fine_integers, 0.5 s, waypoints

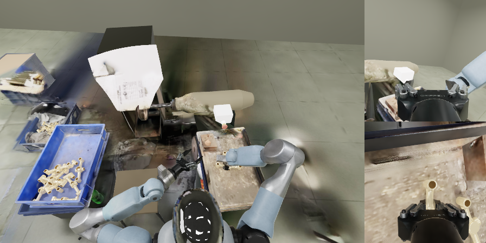R 498 -277 491, 28 0 -96, 94 -20 27, 20. L 424 -59 844, 64 -76 -9, -73 -64 25, 82. Camera -71 34 1744, 63 -3 -78, -8 -100 -2
49812,-27723,49106,22783,18656,3185,2018,42405,-5851,84353,18160,-5788,14656,8164

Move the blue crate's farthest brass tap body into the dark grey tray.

49776,-27793,49025,22713,18635,3136,3978,42411,-5850,84355,18149,-5798,14681,8220
